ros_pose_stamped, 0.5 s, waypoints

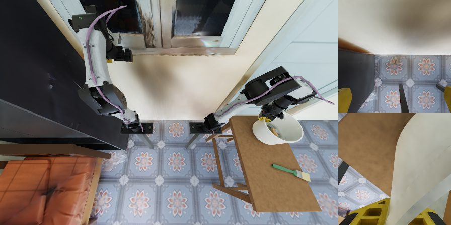R 26 -562 150, -19 3 -98, -56 -82 8, 5. L 274 278 370, 47 0 -88, 2 -100 1, 94. Camera -241 24 770, 45 -1 -89, -1 -100 1
right_pose: {position: {x: 0.0258, y: -0.5623, z: 0.1498}, orientation: {x: 0.950, y: -0.295, z: -0.095, w: 0.015}}
right_gripper: {position: 0.0047}
left_pose: {position: {x: 0.2742, y: 0.2781, z: 0.3700}, orientation: {x: 0.970, y: 0.010, z: 0.243, w: 0.000}}
left_gripper: {position: 0.0944}

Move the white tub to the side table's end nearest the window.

right_pose: {position: {x: 0.0692, y: -0.5660, z: 0.1323}, orientation: {x: 0.940, y: -0.325, z: -0.101, w: 0.029}}
right_gripper: {position: 0.0000}
left_pose: {position: {x: 0.2742, y: 0.2782, z: 0.3702}, orientation: {x: 0.970, y: 0.010, z: 0.243, w: 0.000}}
